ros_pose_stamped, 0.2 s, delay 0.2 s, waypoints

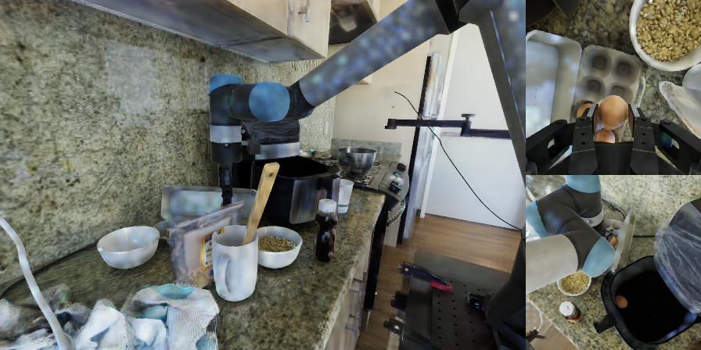R 619 61 127, 1 0 -100, -65 76 -1, 34. Camera 212 534 357, 52 -82 -25, -84 -54 1
pose: {position: {x: 0.6186, y: 0.0605, z: 0.1275}, orientation: {x: -0.348, y: 0.937, z: -0.002, w: 0.005}}
gripper: {position: 0.0340}

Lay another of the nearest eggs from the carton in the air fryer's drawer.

pose: {position: {x: 0.5969, y: -0.0190, z: 0.2431}, orientation: {x: -0.110, y: 0.993, z: -0.022, w: 0.047}}
gripper: {position: 0.0331}
